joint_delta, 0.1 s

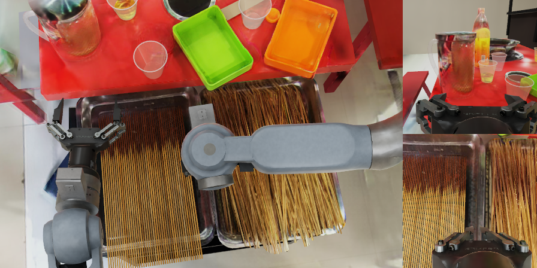R joints 2 65 -59 104 142 -8 83, 382 2 114, 14 2 -99, -2 -100 -2, 11. L joints 74 -79 -31 -114 -8 25 7, 540 202 222, 94 -16 -28, -18 -98 -2, 103. Camera 117 54 1287, 28 -5 -96, -18 -98 0

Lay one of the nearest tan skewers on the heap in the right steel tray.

R504517495467519491499499
